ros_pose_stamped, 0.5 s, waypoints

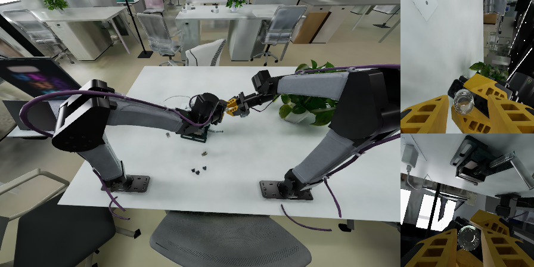R 330 -111 158, -6 89 -46, -95 -19 -24, 21. L 323 -86 168, 73 -60 -34, 30 -16 94, 37. Camera -79 2 554, 55 4 -83, 4 -100 -2
right_pose: {position: {x: 0.3301, y: -0.1114, z: 0.1579}, orientation: {x: -0.698, y: 0.492, z: 0.328, w: 0.403}}
right_gripper: {position: 0.0209}
left_pose: {position: {x: 0.3226, y: -0.0858, z: 0.1678}, orientation: {x: 0.728, y: 0.374, z: 0.228, w: 0.527}}
left_gripper: {position: 0.0374}

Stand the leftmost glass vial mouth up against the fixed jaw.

right_pose: {position: {x: 0.3303, y: -0.1115, z: 0.1572}, orientation: {x: -0.699, y: 0.492, z: 0.327, w: 0.403}}
right_gripper: {position: 0.0163}
left_pose: {position: {x: 0.3223, y: -0.0824, z: 0.1655}, orientation: {x: 0.731, y: 0.378, z: 0.229, w: 0.520}}
left_gripper: {position: 0.0368}
